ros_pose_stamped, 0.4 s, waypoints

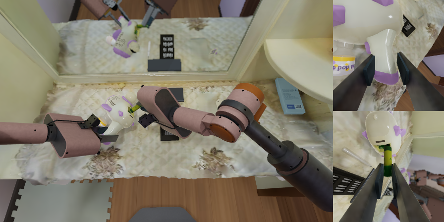R 553 25 126, 51 57 -65, 40 51 76, 13. L 481 129 78, 23 -57 -79, -69 -67 29, 33. Camera 310 -45 591, 43 0 -90, -2 -100 -1
right_pose: {position: {x: 0.5533, y: 0.0246, z: 0.1261}, orientation: {x: 0.308, y: 0.853, z: 0.390, w: 0.158}}
right_gripper: {position: 0.0127}
left_pose: {position: {x: 0.4806, y: 0.1289, z: 0.0780}, orientation: {x: 0.886, y: -0.328, z: 0.220, w: 0.242}}
left_gripper: {position: 0.0332}

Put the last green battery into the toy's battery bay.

right_pose: {position: {x: 0.5589, y: 0.0260, z: 0.1177}, orientation: {x: 0.313, y: 0.852, z: 0.389, w: 0.156}}
right_gripper: {position: 0.0000}
left_pose: {position: {x: 0.4807, y: 0.1290, z: 0.0780}, orientation: {x: 0.886, y: -0.327, z: 0.220, w: 0.242}}
left_gripper: {position: 0.0224}
